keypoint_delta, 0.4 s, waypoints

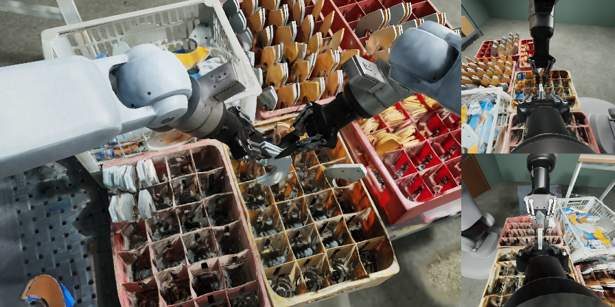R 89 684 364, -67 73 -16, -23 0 97, 12. L 65 661 360, 56 82 13, 23 0 -97, 26. Camera 987, 0 88 47, 100 0 0

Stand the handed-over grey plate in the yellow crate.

R500500500497500511503500489 L472473501505501480493500523
